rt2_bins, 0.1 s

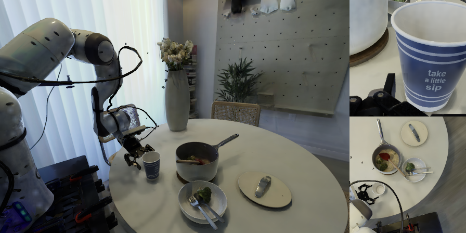R 437 49 57, 16 -92 -36, -98 -18 1, 83. Camera 158 -586 559, 53 77 -35, 82 -58 -2

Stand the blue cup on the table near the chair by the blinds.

0 128 124 127 128 128 126 0
